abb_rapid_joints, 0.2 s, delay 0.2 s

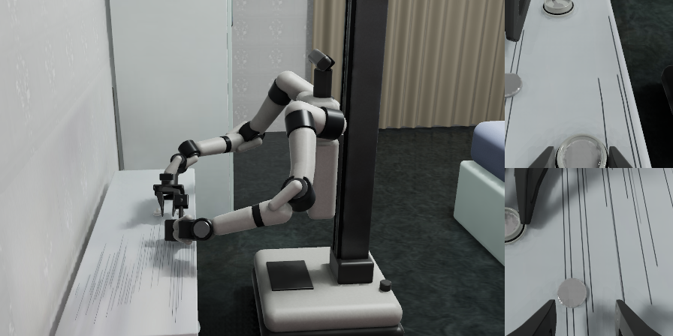R joints -28 20 -37 -94 0 29 -58, 549 70 37, 5 74 -67, 100 -5 1, 31. L joints -15 49 -22 -87 22 -13 -78, 494 155 12, -4 -89 -45, -100 5 0, 28. Torso joints 243. Base. Camera 411 1812 826, -8 -94 -34, -100 8 0
T_ROB_R: MoveAbsJ [-28.3,20.4,-37.5,-94.1,-0.2,29.4,-58.4], vmax, fine, tool0;
T_ROB_R: g_MoveTo 31.1;
T_ROB_L: MoveAbsJ [-15.1,49.0,-22.1,-87.0,22.4,-13.2,-77.6], vmax, fine, tool0;
T_ROB_L: g_MoveTo 27.7;
Set_torso [242.9];
Set_base [0.0,0.0,0.0];

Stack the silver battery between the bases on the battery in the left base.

T_ROB_R: MoveAbsJ [-27.8,19.7,-38.0,-93.4,-0.8,29.0,-57.9], vmax, fine, tool0;
T_ROB_R: g_MoveTo 32.5;
T_ROB_L: g_MoveTo 23.1;
Set_base [-0.1,0.0,0.0];
